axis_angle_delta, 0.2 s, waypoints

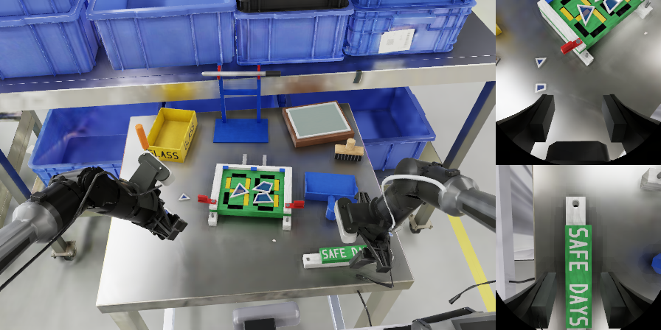R 187 -203 33, 2 30 -95, 100 -1 1, 45. L 258 147 98, 36 -40 -84, -76 -65 -2, 55. Camera -196 19 736, 67 -4 -75, -7 -100 -2

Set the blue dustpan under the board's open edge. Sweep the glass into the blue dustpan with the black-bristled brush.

right position: 0.6 -0.1 1.4; rotation: 0.17 -0.92 -0.35 2.5; gripper: 4.6
left position: 0.0 0.0 0.0; rotation: -0.33 0.36 0.87 0.1; gripper: 5.6
